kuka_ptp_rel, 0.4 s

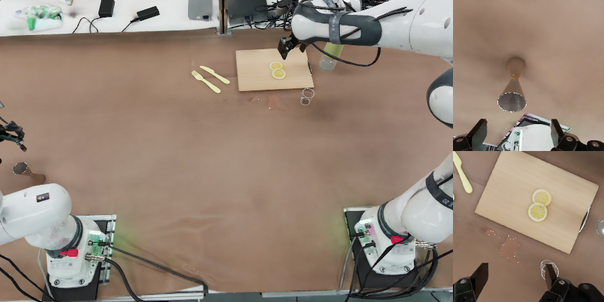R joints 40 9 -15 -110 2 129 0, 575 -252 253, 14 6 -99, 41 -91 0, 70. L joints 19 -5 17 -140 3 105 3, 253 719 170, -43 -26 -86, 50 -86 0, 76. Camera -183 8 1036, 44 0 -90, -4 -100 -1

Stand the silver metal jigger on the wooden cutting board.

R: PTP_REL {A1 0.03, A2 -0.02, A3 -0.03, A4 -0.10, A5 -0.01, A6 0.07, A7 0.01}
R: GRIP(69.8)
L: GRIP(76.1)
